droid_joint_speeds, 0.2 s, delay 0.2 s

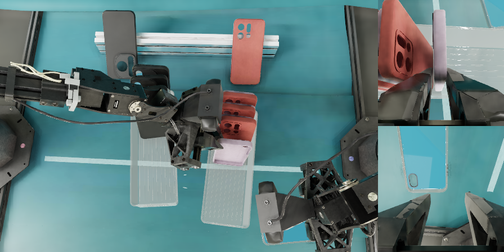R joints 29 -16 36 1 72 21, -120 -246 139, 1 -3 -100, 99 12 0, 34. L joints 5 13 15 -37 22 37, 2 -71 134, -16 -70 -70, -99 9 14, 11. Camera -158 -31 790, 28 3 -96, 4 -100 -2

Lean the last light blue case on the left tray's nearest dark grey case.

[0.00, 0.00, 0.00, 0.00, 0.00, 0.00, 0.51, 0.00, 0.01, 0.01, -0.06, -0.03, 0.06, 1.00]
